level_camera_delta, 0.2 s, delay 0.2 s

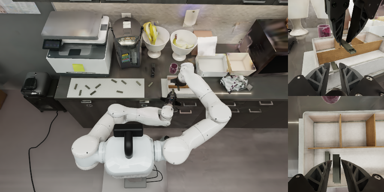R 277 1080 681, 1 97 26, 100 -1 1, 15. L 234 1105 626, 32 33 89, 94 0 -33, 17. Camera 1167, 2 88 48, 100 -2 0

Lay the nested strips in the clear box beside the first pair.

R503546500500498501495 L500505499499500501499
